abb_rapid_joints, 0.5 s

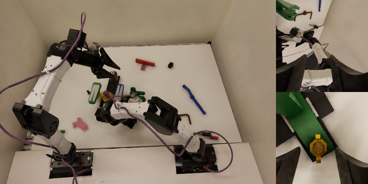R joints 69 129 97 -77 39 119, 209 13 34, 51 -45 -74, -67 -74 -1, 68. L joints -17 97 104 -65 45 -54, 306 67 322, 15 -79 -60, 32 -53 78, 46. Camera -169 -24 945, 51 -1 -86, -4 -100 -1
T_ROB_R: MoveAbsJ [69.5,129.3,97.3,-76.5,39.5,118.5], vmax, fine, tool0;
T_ROB_R: g_MoveTo 67.8;
T_ROB_L: MoveAbsJ [-17.1,96.9,103.9,-64.9,45.2,-53.9], vmax, fine, tool0;
T_ROB_L: g_MoveTo 45.6;

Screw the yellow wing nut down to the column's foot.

T_ROB_R: MoveAbsJ [69.4,129.0,97.0,-77.9,40.8,118.5], vmax, fine, tool0;
T_ROB_R: g_MoveTo 68.1;
T_ROB_L: g_MoveTo 46.2;
